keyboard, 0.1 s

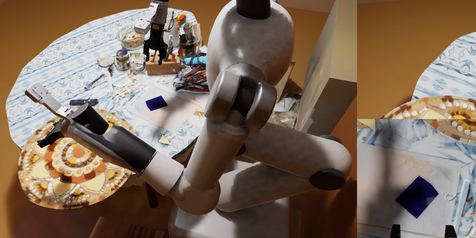R -95 690 870, -15 92 -36, -93 -1 38, 46. L -420 741 555, -74 60 31, 39 1 92, 69. Camera 924, 0 77 64, 100 0 0

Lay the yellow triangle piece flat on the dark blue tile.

R> d1 f8 s7 i1 q4
